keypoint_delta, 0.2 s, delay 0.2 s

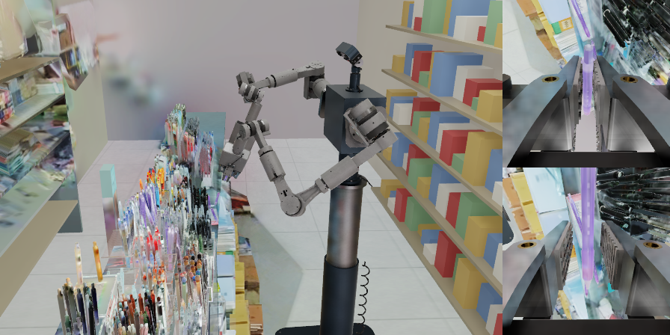R -87 672 1818, -38 93 4, -92 -38 11, 23. L -97 679 1752, -23 75 62, -92 -37 9, 8. Camera 912, 0 34 94, 100 0 0

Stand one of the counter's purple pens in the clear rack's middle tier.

R514462525511505499490496501 L500500500506503499494497501
